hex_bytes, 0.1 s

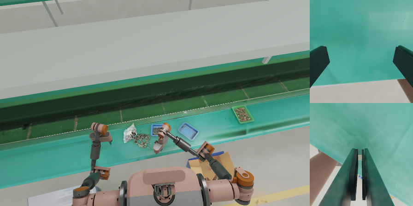R 21 1364 464, 0 100 0, 64 0 77, 4. L -422 1299 493, 0 100 -2, 100 0 8, 78. Camera 1386, -2 83 56, 100 2 0

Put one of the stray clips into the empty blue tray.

8018097DA800800800FFF800800800800800800000
